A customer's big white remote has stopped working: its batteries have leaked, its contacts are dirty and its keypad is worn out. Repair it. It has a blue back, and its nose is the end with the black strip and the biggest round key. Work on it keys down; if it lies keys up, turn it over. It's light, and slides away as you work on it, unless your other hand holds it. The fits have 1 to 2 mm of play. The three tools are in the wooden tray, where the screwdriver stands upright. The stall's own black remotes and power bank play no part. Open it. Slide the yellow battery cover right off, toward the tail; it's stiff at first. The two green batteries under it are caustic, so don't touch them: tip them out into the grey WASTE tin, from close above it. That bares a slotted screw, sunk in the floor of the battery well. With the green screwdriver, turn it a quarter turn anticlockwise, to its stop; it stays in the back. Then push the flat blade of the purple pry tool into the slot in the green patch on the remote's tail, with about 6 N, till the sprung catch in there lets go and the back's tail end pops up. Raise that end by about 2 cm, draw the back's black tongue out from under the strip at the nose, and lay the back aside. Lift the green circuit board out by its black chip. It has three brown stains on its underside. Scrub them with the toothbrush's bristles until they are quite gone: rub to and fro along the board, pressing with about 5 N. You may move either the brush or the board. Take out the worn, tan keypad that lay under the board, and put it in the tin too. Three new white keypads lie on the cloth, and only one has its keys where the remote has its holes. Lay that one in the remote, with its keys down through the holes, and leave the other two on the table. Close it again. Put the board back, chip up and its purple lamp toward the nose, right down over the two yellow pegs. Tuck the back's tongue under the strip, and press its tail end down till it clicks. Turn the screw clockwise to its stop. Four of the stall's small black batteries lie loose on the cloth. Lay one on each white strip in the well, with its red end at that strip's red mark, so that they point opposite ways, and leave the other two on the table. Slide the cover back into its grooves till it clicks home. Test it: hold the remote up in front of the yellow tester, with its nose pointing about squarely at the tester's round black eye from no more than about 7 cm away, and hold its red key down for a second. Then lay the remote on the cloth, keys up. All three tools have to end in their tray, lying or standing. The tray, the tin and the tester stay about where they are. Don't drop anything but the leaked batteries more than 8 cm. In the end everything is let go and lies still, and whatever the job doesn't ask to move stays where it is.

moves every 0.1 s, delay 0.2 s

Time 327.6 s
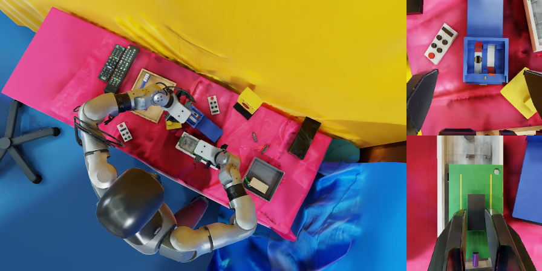C582 R503775271458587525548497588015e529716219 L486764307552584487438526426082e423706294

R497508492497501501490
R498510492495501501490
R498511492493501501490
R498513491492501501490
R497514490492500502490
